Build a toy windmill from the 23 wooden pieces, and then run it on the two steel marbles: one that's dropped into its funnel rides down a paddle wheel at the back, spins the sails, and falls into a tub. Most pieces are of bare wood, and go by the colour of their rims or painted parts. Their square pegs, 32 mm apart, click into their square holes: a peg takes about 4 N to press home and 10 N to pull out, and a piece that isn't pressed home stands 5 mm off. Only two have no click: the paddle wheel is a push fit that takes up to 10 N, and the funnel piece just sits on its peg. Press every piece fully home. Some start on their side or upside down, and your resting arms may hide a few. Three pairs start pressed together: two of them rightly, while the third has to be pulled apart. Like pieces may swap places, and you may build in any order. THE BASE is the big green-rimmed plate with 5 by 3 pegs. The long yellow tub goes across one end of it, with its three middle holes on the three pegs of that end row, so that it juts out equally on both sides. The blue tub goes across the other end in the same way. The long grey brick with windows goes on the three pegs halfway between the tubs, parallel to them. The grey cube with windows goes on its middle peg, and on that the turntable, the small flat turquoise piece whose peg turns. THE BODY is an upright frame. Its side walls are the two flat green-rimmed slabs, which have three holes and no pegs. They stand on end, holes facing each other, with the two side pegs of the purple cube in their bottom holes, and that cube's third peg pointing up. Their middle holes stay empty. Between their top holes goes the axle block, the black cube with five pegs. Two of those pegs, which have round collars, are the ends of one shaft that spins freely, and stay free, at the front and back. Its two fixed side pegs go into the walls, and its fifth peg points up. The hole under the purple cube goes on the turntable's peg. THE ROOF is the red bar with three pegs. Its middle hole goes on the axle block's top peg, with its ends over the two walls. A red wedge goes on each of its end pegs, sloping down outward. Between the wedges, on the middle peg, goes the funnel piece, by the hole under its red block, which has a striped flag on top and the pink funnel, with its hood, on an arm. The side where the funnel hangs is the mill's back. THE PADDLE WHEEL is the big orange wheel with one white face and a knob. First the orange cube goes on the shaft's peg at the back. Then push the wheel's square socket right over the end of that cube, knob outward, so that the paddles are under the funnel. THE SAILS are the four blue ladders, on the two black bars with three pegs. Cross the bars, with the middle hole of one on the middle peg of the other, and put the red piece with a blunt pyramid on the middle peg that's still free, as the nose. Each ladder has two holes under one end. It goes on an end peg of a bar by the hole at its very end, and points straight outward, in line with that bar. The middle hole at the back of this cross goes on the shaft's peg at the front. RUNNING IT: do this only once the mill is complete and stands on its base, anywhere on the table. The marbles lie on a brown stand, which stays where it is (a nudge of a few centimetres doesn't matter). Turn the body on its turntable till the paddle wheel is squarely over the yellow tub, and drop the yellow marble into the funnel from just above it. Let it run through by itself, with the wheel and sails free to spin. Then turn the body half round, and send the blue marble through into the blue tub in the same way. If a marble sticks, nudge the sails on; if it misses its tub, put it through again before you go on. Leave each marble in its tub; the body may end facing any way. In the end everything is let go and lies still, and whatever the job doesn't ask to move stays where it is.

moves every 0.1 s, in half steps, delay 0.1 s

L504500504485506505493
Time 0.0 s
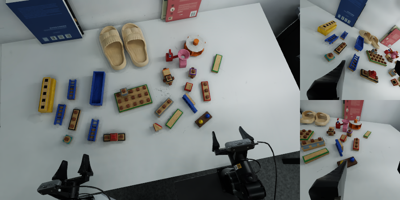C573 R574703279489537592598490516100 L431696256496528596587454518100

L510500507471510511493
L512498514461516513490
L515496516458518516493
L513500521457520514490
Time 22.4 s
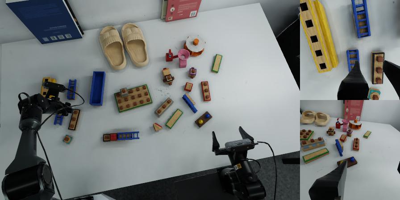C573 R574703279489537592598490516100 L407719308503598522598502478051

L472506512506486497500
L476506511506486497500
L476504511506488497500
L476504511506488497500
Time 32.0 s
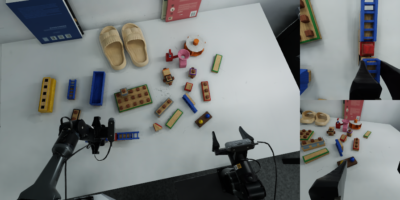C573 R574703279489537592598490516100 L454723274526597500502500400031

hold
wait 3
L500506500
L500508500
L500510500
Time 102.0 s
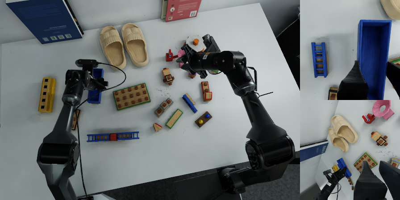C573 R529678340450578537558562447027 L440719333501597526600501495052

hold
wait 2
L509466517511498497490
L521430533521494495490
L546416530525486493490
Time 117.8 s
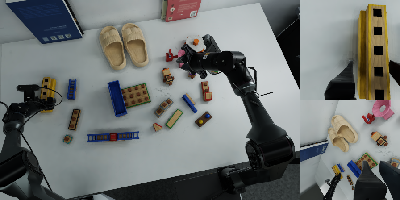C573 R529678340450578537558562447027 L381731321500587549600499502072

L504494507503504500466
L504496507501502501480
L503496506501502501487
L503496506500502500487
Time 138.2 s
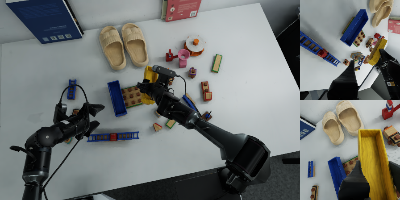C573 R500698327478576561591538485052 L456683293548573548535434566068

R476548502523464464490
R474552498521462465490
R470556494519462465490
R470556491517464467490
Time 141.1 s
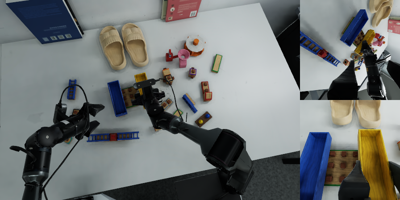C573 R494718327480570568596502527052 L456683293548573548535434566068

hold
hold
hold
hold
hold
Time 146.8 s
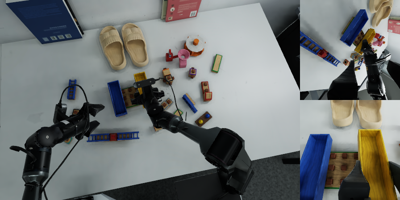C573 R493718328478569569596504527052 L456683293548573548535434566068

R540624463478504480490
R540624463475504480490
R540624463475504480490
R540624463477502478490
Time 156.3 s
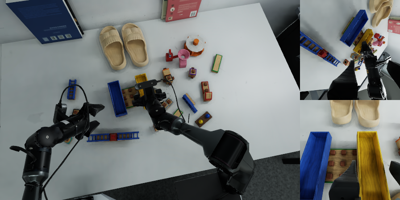C573 R495715325479570568596504526067 L456683293548573549535434566068

R504490490
R505500494
R504500496
R504500496
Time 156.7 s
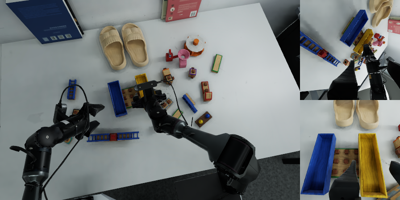C573 R494711322478570568596504527067 L456683293548573549535434566068

R503498497
hold
hold
hold
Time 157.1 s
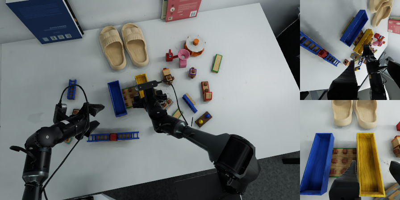C573 R495712322480571568597503526067 L456683293548573549535434566068

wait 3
R526488510500504500500 L506504505502508504500
R553476519499508499500 L515508511503516511500
R570468527497510497500 L520514516505522515500
R560476526497510497500 L515518514503518514500
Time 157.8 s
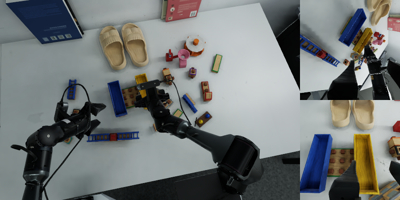C573 R499709323481571568597503525067 L457683294548574548540433563068

R564478522498510496500 L513520515505518515500
R570476519498510496500 L516520518506520517500
R581472521498510496500 L520522519506524520500
R563478518499508499500 L513518515503518514500
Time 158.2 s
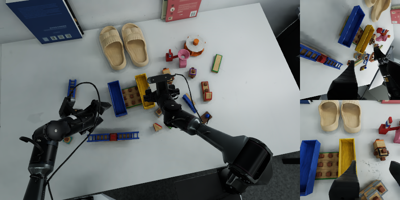C573 R508705326485572568598501520067 L460684295547576545550435556068

R563480512497508497500 L513518515503518514495
R568478509497508497500 L518520516505520515495
R581472510497510497500 L523522519508524518500
R561480508499508499500 L516518515506518514500
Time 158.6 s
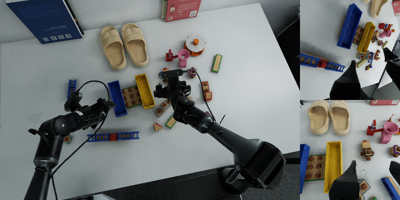C573 R519700328489573568599500516067 L463686297546578542561437548063

R561480505499508499500 L516518515506518514500
R569478502497508500500 L519520515506520514500
R581472499497508500500 L525522518506524517500
R561480499497506500500 L517518514506518514500
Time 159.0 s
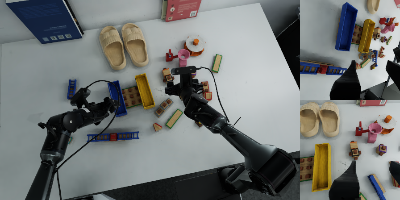C573 R532695329493574567599499510067 L467689300545580540572441537063

R559482495499506499500 L517518514506518514500
R566480491499506499500 L520520516508520515500
R579474489499506499500 L526522519509524517500
R559480492 L520518513506518511500
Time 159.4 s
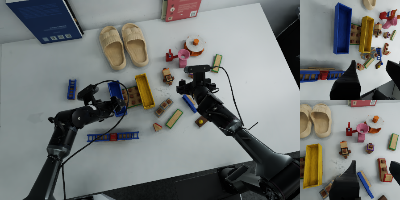C573 R543691327496574567600499507067 L471691302543581538580445526063

R558480488499504501500 L520518513508518512495
R563478482500506503500 L525520515508520515495
R577474476501506501500 L529522516509524517500
R553482484 L522518512505518513500
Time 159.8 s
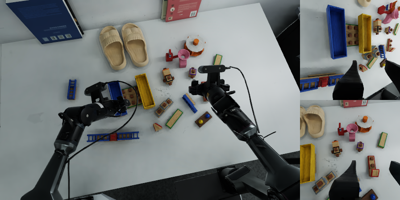C573 R551687325497575566600500505067 L475692303542582537585449516059

R552482480 L522518512508518512500
R558478472503502503500 L526520513509520514500
R568472465504504501500 L532522513510524515500
R547480476 L523518511506518511500
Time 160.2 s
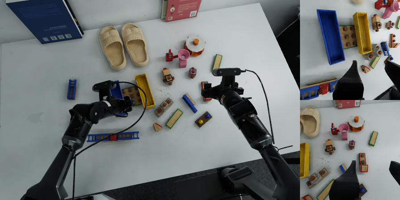C573 R563683320498574567600501503067 L480695305541584536589455503059

R524490489 L530522512509524514500
R508498500 L542526514512530519500
R504500504 L554530515515538522495
R504500504 L558532514516540523495
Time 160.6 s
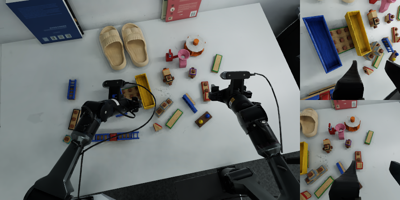C573 R567681317498573568600501502067 L486697306540585535592463487057

R504500504 L560532512518540522500
R503500506 L561530511518540522500
R502498504 L564532508519540521500
R499498504 L565532506519540521500
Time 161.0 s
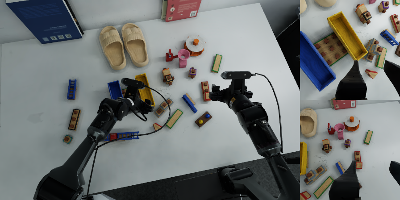C573 R568681317499574568600501501067 L495701307538586534590474466054

R499498504 L562530503518538519500
R499498504 L555526502516534518500
L545524501515528514500
L527518503510516510500
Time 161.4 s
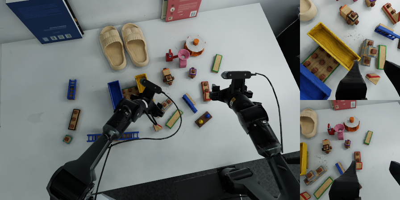C573 R568681317498573568600501501067 L507706307537586534581488443054

L521516504507514507500
L520514502507512507500
L520514502507514507500
L521514501506512505500
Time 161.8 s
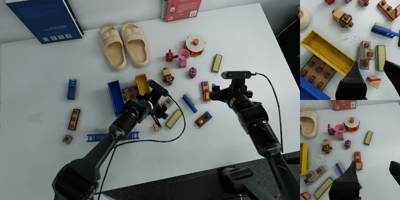C573 R568681317498573568600501501067 L511707307537586535577493436054

L518512501506510505500
L517512502504510507500
L517512502504510507500
L513514501504510507500
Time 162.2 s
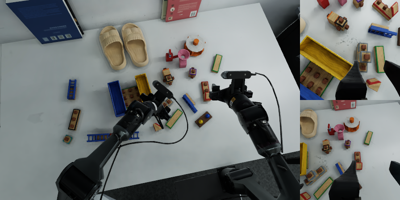C573 R568681317498573568600501501067 L514708307537586535573497432054

L506514500502506504500
L503512500
L500510503
L500508503
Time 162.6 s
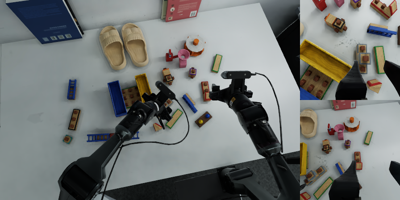C573 R568681317498573568600501501067 L515709307536586535571499429054

L499508501
L499508501
L499508501
L500506500
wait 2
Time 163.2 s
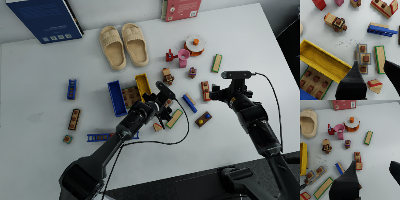C573 R568681317498573568600501501067 L515710307536586535570499429054

hold
L504522504
L509544508
L510552510
L510552507
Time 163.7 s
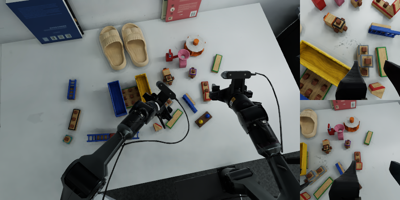C573 R568681317498573568600501501067 L516713308536586536571500429054

L510540504
L510532504
L507518501
L504510498
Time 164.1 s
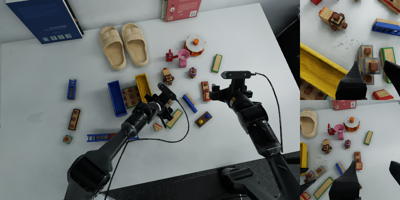C573 R568681317498573568600501501067 L517720310536586536570500429054

L503502497499500499463
L503500497499500499463
L503500497499500499479
L503500497499500499487
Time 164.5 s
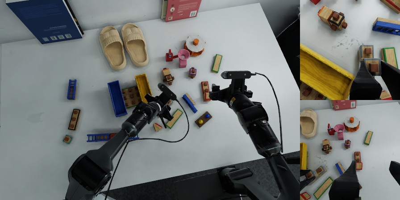C573 R568681317498573568600501501067 L517721310536586536570500429031

L503500497499500499487
L503502497499500499487
L501482499
L500464497
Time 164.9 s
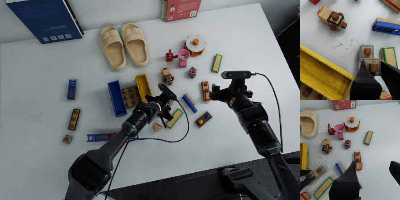C573 R568681317498573568600501501067 L518721310536586535570500428031

L499448499
L500434500
L500444503
L499460501
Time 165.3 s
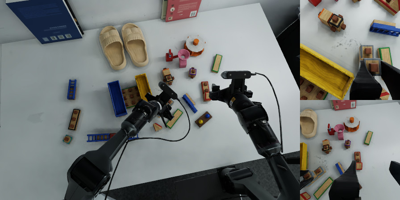C573 R568681317498573568600501501067 L518717309536587533570499428031

L499476501
L497482500
L497480503
L497480503
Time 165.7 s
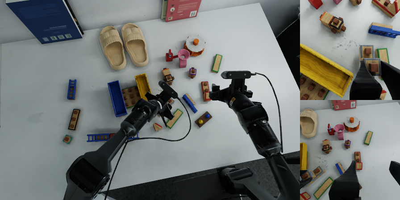C573 R568681317498573568600501501067 L518715309536587534570499428031

L497482503
L497488503
L499494501
hold
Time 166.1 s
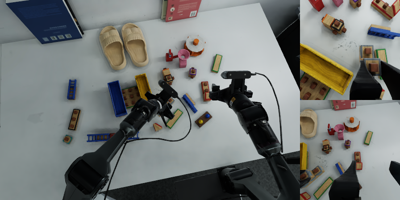C573 R568681317498573568600501501067 L518712309536587535570499429031

hold
hold
hold
L476470488501490499490
L451438476501480499490
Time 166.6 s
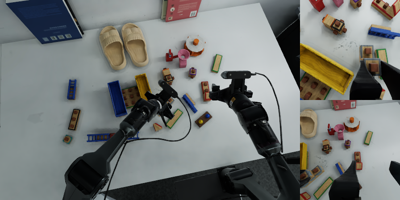C573 R568681317498573568600501501067 L517712309536586535570499429031

L433434475499468499490
L427448481496460499490
L429474491493456502490
L429490500492452503490
